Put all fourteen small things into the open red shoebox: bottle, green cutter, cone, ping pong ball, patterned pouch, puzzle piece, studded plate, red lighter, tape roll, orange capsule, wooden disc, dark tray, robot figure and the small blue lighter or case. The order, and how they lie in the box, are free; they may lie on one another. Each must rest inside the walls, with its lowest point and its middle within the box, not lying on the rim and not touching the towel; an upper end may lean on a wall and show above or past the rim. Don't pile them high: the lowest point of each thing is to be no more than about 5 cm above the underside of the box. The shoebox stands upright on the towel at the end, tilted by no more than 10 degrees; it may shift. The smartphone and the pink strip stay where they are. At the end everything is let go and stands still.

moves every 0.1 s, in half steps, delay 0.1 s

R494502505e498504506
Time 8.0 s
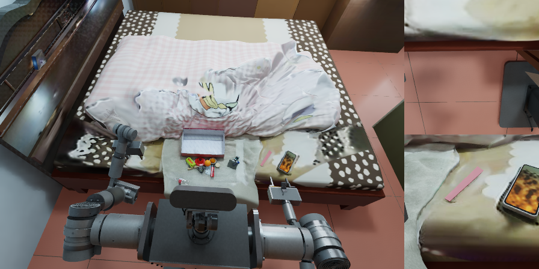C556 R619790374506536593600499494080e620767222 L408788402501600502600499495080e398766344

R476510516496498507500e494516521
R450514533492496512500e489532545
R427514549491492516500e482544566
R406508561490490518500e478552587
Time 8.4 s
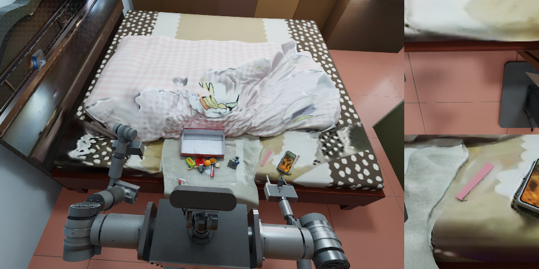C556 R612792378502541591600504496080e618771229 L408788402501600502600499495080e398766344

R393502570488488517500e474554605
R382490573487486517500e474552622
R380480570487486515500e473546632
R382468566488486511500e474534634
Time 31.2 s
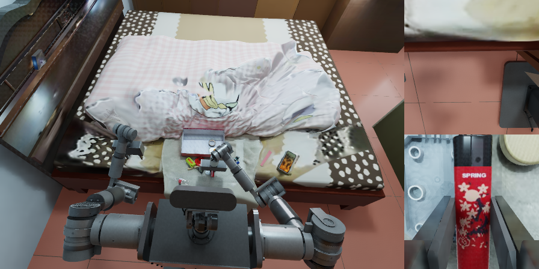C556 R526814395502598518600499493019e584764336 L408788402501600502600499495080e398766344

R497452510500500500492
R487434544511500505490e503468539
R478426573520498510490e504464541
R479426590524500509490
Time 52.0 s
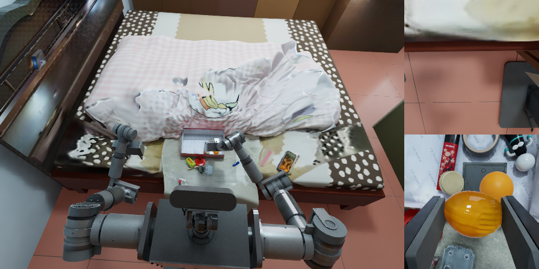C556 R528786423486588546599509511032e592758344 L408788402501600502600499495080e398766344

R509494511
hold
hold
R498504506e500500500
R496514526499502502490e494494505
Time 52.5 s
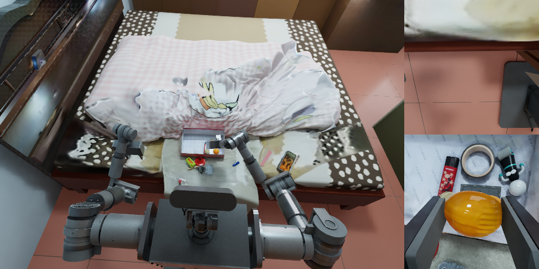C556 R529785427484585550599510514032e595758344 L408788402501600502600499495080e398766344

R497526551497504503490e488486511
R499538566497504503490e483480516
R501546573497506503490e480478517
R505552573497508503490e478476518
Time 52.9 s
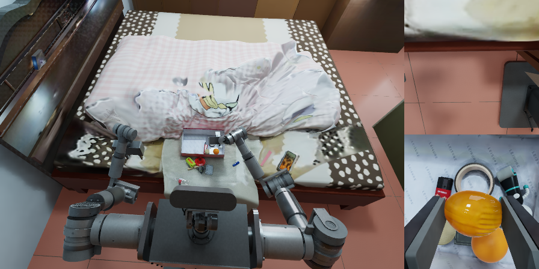C556 R529791438484585549599512511032e593756346 L408788402501600502600499495080e398766344

R509554567498506501490e478474518
R511552553498506501490e479476514
R509540538e482482511
R506526521e489488507
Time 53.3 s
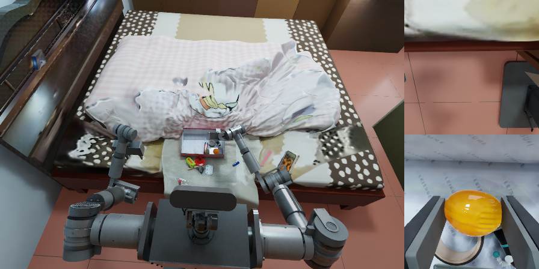C556 R531802451485586549599514507032e589751349 L408788402501600502600499495080e398766344

R502510507e494492505
hold
hold
hold
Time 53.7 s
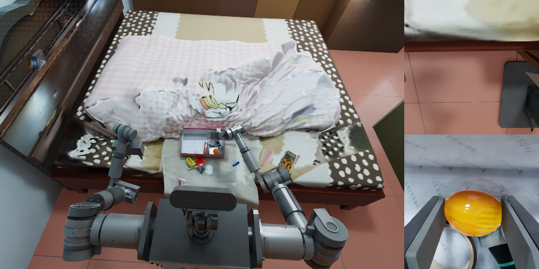C556 R531804453485586549599514506032e588750350 L408788402501600502600499495080e398766344

hold
R499510502499502498490
R498522501
R498514501500502500514
R501506498500500500511
R504476495
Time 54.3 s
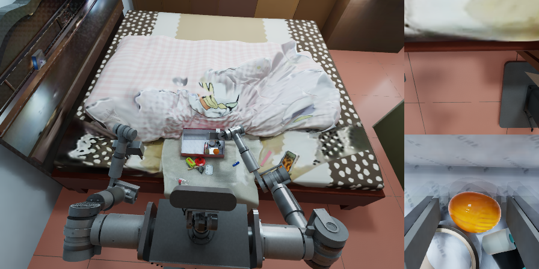C556 R531807453486586548599514505041e587750350 L408788402501600502600499495080e398766344

R506452494
R525436472485502495488
R543430446469502491488
R551424442467500490491e497456530
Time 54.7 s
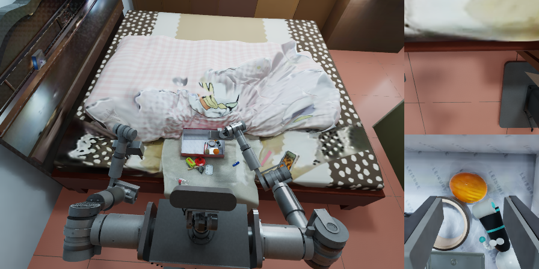C556 R535798447489591540599510504034e588747352 L408788402501600502600499495080e398766344

R554430439466500490494e496456526
R548436439465502491500
R546440445466500490500
R527464473479546500500
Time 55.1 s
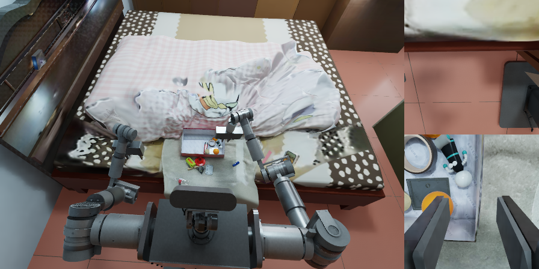C556 R546785433497599514600503502028e588738358 L408788402501600502600499495080e398766344

R507486498495592509500
R496500499499600510500
R497502497497602510500e467508486
R495500496497602511500e467504486
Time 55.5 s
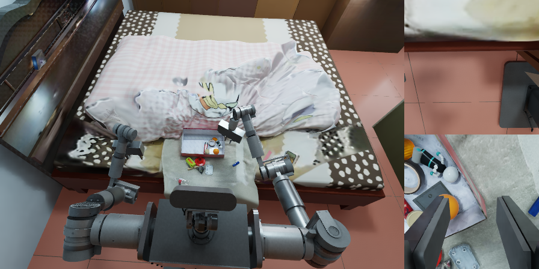C556 R549782431499600510580507440028e585735359 L408788402501600502600499495080e398766344

R489502495497600511500
R494502498498554506500
R494500498499510502500
hold
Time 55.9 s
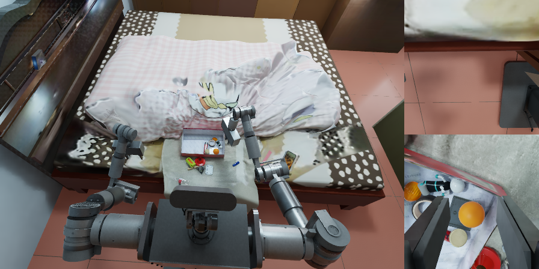C556 R548782431498600509537509408028e581737356 L408788402501600502600499495080e398766344

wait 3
R513516491498498499500e508516494
R540556466496492499500e530554476
R568602433492486498500e553596449
R585628405487482496500e563614429
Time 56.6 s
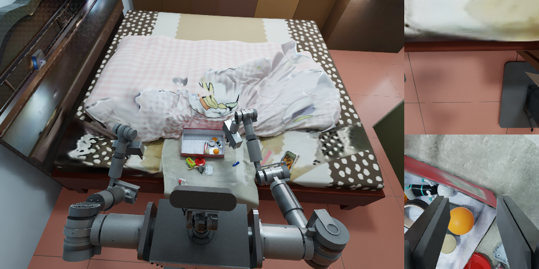C556 R553789426498600507541508409028e584743353 L408788402501600502600499495080e398766344

R579618399487482496500e559602424
R552582424491488495500e541570441
R524538463497496497500e519530472
R507508492
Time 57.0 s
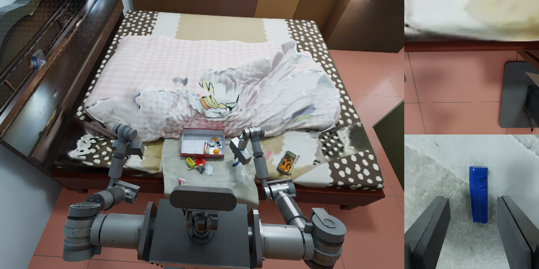C556 R565808410500600500551500414028e593760341 L408788402501600502600499495080e398766344

hold
hold
hold
R499512498500498500500
R495522494498496501500
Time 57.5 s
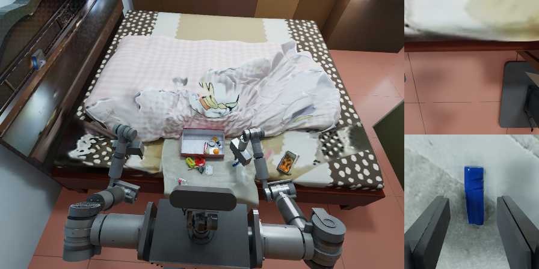C556 R566808409500600501551500414028e594761340 L408788402501600502600499495080e398766344

R496526493
R497526495500496500500
R499528498
R501528498
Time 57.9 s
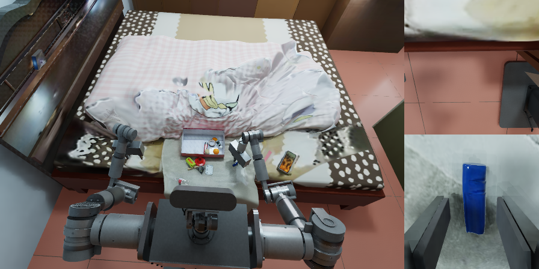C556 R565813409500600500554500416028e594762339 L408788402501600502600499495080e398766344

R501516498498500499480
R501504498500500500480
R500500500500500500493
R500500500500500500494
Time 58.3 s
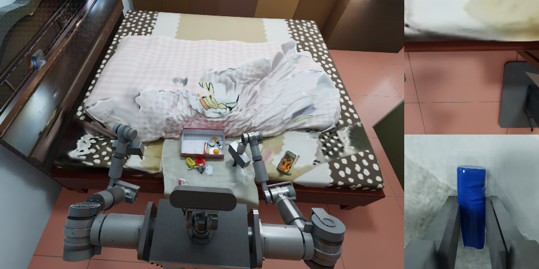C556 R565816408500600500554500416014e594763338 L408788402501600502600499495080e398766344

R500474500500500500494
R500448500
R490416512517500507490
R480396517531500514490
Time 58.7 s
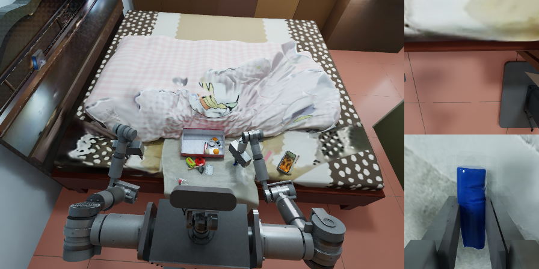C556 R565809408499600501554502416014e594762339 L408788402501600502600499495080e398766344

R457406525535500517490
R436422533535500517490
R424436536535500517490
R424442536535500517490
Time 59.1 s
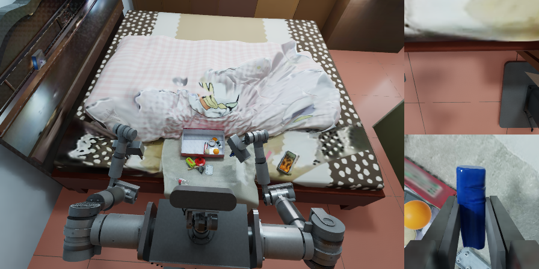C556 R555790415488596527552529420014e593764337 L408788402501600502600499495080e398766344

R457470516520500510490
R487494500
hold
hold
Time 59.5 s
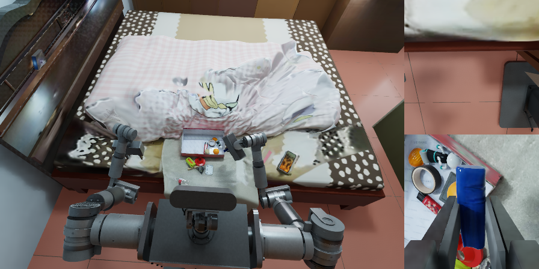C556 R547784418482591538550542424014e589765334 L408788402501600502600499495080e398766344

hold
R489504507e498498501
R461516524503500503490e486494504
R428530543507500504490e475490505
R400546553509498505490e466486509
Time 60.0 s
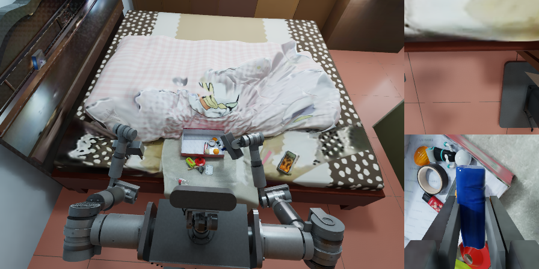C556 R542787422481590540549544425014e588765335 L408788402501600502600499495080e398766344

R383556554509498505490e459482511
R380562549511500505490e457480512
R389562542511498503490e458480508
R407558530510498501490e462480507
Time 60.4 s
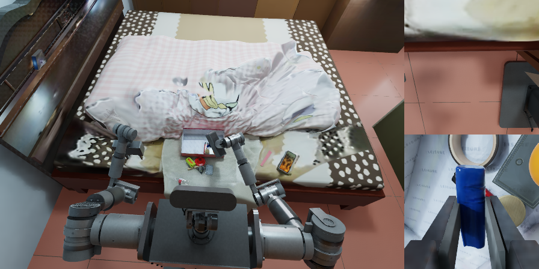C556 R519799434477585548546552429013e580761336 L408788402501600502600499495080e398766344

R428544522508498502490e469484505
R457526512506498502490e482490503
R482510503e494496500
hold
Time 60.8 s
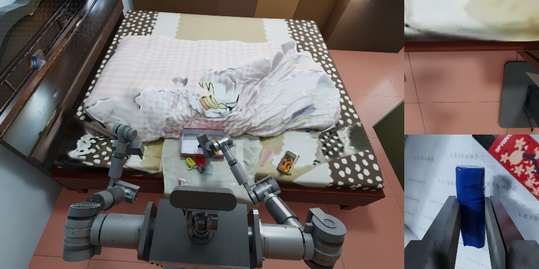C556 R507807438476582552546557432013e575759337 L408788402501600502600499495080e398766344

hold
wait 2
R501512498
R501524498
R501518498498502499514
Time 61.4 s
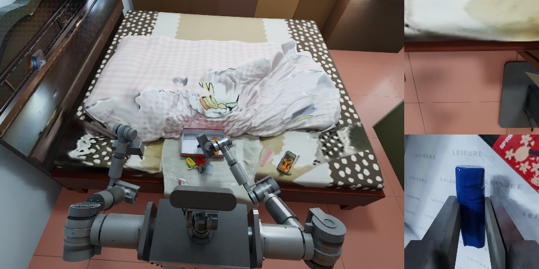C556 R506808439475582552546557432013e575759337 L408788402501600502600499495080e398766344

R501506498498502499508
R500476500e514494515
R504452499e519490520
R530428499502498499540
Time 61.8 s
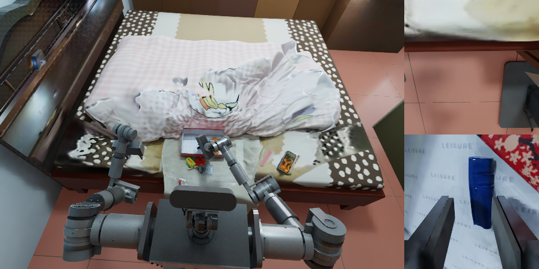C556 R506807437476583551546556431022e576759338 L408788402501600502600499495080e398766344

R548416487502500499540
R566422482502500499539
R575430479502500501519
R584438479502502501505
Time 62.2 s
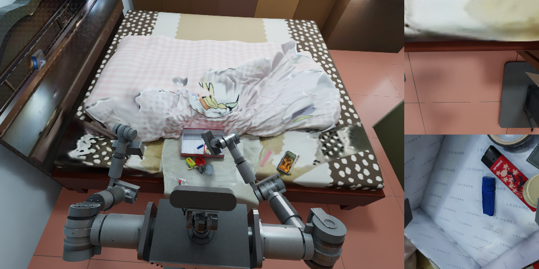C556 R516790434476582552547556432077e584759340 L408788402501600502600499495080e398766344

R584440477e564506509
R585440476e564502509
R588440479
R586440478
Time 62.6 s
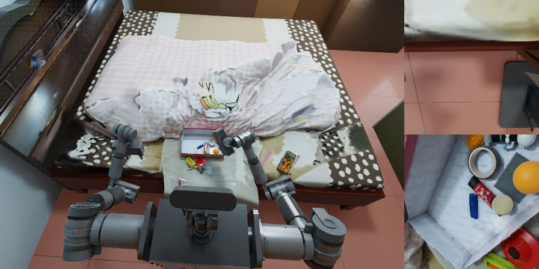C556 R535776427476582552547556432080e597761341 L408788402501600502600499495080e398766344

R586440478
R586440478
R586440478
R587440476
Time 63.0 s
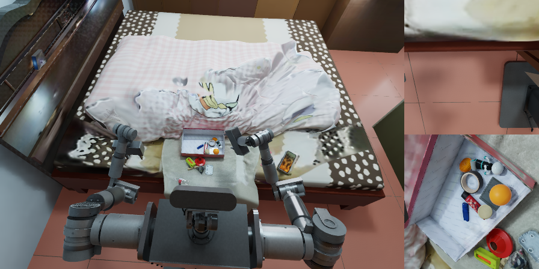C556 R550766422476582552546556432080e606760343 L408788402501600502600499495080e398766344

R587440476
R582442479
R577446481e530484511
R545468491e511492505
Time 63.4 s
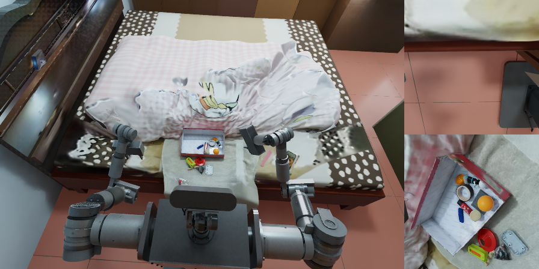C556 R566754416477582552547556432080e615757345 L408788402501600502600499495080e398766344

R513490500
hold
hold
L508482500
L516464501
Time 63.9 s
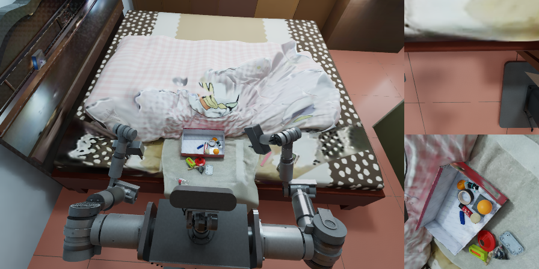C556 R570751416476582553546557432080e616756345 L408788402501600501600499495080e399765345

L544450507507486504500
L566446510514472508500
L583446510517470507468
L583448509517470507468
